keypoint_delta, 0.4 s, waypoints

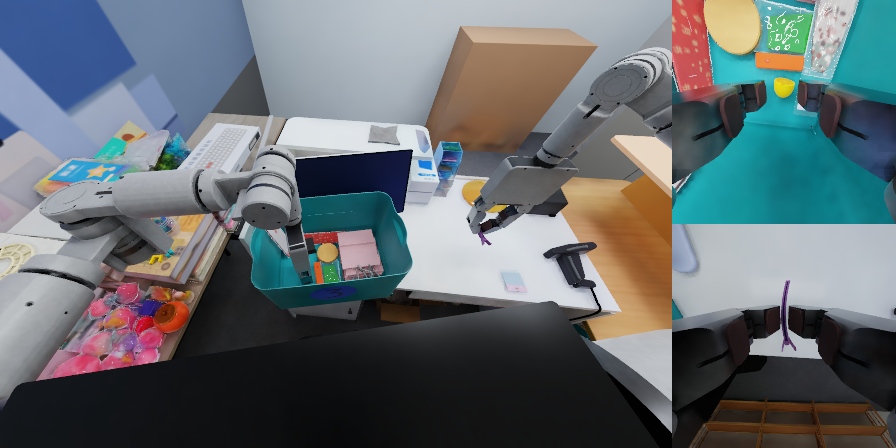R 478 610 410, -1 100 0, 100 1 -8, 18. L -102 691 295, 0 100 -1, 24 -1 -97, 59. Base. Head -9 54. Camera 751, 0 81 58, 100 0 0

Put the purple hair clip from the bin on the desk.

R530580500504500500496500500 L500500499501501498499499506 E500500
